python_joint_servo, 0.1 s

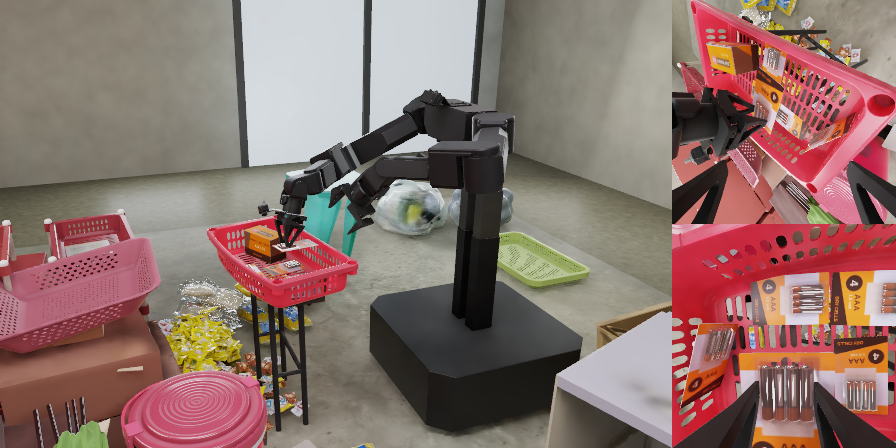R joints -66 0 71 -56 -72 -43 66, 595 50 121, 26 20 -95, 14 -98 -16, 42. L joints 87 -54 -95 107 -12 -42 5, 460 168 221, 39 -52 -76, -36 67 -65, 93. Camera 1013 1695 797, -31 -89 -34, -94 33 0
right.servo_j([-1.159, 0.003, 1.243, -0.969, -1.264, -0.749, 1.146])
right.gripper.move(0.042)
left.servo_j([1.518, -0.936, -1.654, 1.874, -0.208, -0.738, 0.087])
left.gripper.move(0.093)

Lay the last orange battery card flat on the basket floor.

right.servo_j([-1.121, -0.036, 1.321, -0.908, -1.226, -0.709, 1.132])
right.gripper.move(0.031)
left.gripper.move(0.094)
